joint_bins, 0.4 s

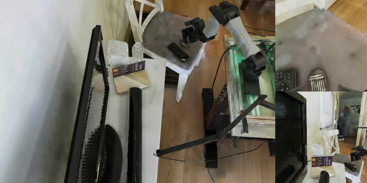R joints -59 166 80 43 0 0, 258 -427 -83, 38 -62 -69, -85 -52 0, 70. Camera 507 704 1321, 4 -46 -89, -100 -7 -1

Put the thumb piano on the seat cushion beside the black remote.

135 82 109 80 128 128 242
